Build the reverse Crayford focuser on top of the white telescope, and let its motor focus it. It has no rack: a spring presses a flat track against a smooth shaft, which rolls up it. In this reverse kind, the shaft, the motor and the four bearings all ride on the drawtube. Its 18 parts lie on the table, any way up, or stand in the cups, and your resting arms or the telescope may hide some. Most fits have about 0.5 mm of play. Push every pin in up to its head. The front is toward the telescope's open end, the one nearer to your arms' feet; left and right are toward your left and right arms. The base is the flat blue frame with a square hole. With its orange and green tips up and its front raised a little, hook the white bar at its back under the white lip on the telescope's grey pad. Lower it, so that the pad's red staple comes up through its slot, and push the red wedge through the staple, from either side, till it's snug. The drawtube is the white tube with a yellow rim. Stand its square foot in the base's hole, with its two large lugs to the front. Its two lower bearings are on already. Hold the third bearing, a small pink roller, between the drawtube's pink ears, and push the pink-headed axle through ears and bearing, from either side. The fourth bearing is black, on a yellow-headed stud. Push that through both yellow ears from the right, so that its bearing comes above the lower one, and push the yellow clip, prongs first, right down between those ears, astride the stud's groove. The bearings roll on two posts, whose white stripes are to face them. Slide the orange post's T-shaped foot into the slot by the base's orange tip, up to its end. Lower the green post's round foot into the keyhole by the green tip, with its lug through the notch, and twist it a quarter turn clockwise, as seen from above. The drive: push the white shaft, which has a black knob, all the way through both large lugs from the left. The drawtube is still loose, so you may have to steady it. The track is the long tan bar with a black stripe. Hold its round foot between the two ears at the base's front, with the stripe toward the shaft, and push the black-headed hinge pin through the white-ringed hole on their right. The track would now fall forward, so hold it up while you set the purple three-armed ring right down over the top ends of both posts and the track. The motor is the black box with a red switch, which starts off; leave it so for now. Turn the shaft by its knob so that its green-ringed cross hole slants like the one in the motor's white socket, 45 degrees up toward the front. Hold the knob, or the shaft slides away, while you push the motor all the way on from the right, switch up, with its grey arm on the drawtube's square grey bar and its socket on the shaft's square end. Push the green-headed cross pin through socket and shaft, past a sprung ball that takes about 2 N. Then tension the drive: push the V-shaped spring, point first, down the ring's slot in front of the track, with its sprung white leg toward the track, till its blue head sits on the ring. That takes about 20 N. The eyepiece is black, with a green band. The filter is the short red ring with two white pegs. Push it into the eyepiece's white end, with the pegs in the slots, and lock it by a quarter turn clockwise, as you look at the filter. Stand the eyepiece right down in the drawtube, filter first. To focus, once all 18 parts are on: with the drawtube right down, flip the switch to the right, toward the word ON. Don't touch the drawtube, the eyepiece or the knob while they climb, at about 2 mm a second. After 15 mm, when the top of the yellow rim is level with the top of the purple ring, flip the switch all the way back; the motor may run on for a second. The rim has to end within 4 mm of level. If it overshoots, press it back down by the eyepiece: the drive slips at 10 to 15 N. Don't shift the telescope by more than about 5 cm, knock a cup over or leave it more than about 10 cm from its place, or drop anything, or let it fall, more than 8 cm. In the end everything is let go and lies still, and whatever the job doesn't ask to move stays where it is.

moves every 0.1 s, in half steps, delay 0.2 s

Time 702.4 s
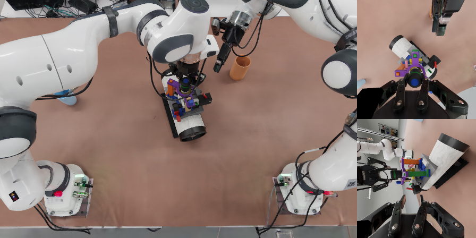C569 R538690377458547422523588541045e618615334 L507683358497600499587502451040e407600298

L496492497
L496494497
hold
hold
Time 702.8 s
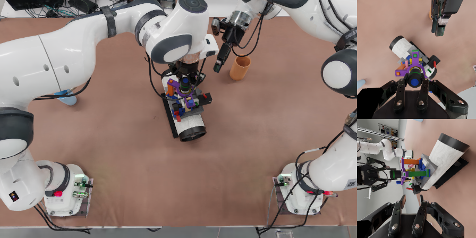C569 R538690377458547422523588541045e618615334 L507681358498600500587501451040e406599298

L499504498
L499504498
L499506498
L499508498
L499508498
L499510498
L499512498
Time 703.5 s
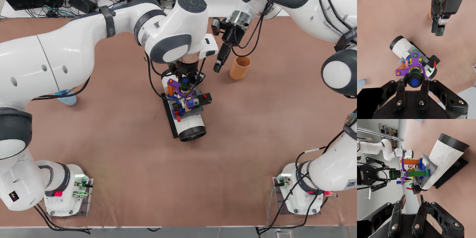C569 R538690377458547422523588541045e618615334 L506681358498600500587501451040e405599298

L499514498
L499516498
L499518498
L501518497
